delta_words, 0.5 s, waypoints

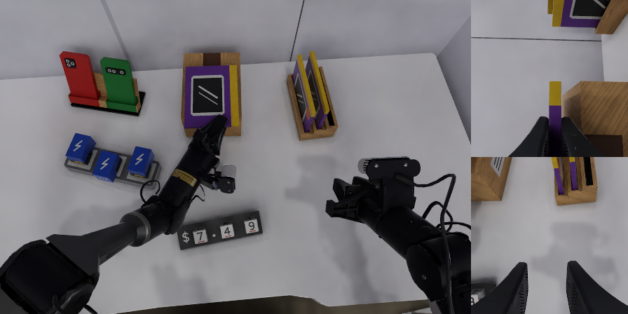R 194 608 192, -24 72 65, 97 21 12, 28. L -30 679 347, 47 2 88, 1 100 -3, 8. Camera 799, 0 93 37, 100 0 0

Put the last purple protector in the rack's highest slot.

R left 99 up 51 away 75 tipnear 16 cw 12 tipleft 32 open 1 L right 28 up 96 near 56 tipnear 11 cw 10 tipright 32 close 8
